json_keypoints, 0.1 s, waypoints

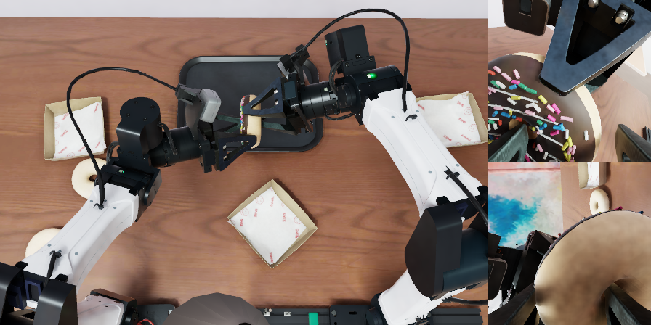R 342 -3 248, -4 93 -37, -1 -38 -93, 44. L 314 18 239, 30 -94 -16, -82 -34 47, 56. Camera 2 21 890, 36 -1 -93, 0 -100 1
{"right": {"points": [346.9, -113.8, 293.3, 342.7, 9.3, 277.9, 341.9, -14.6, 218.9]}, "left": {"points": [277.2, 131.1, 258.0, 282.9, 5.4, 256.9, 344.7, 31.3, 221.5]}}

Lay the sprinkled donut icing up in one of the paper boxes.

{"right": {"points": [347.1, -114.0, 293.8, 343.4, 8.0, 275.1, 342.7, -14.1, 221.4]}, "left": {"points": [276.2, 124.2, 256.8, 287.5, -1.0, 255.0, 346.9, 27.4, 218.8]}}
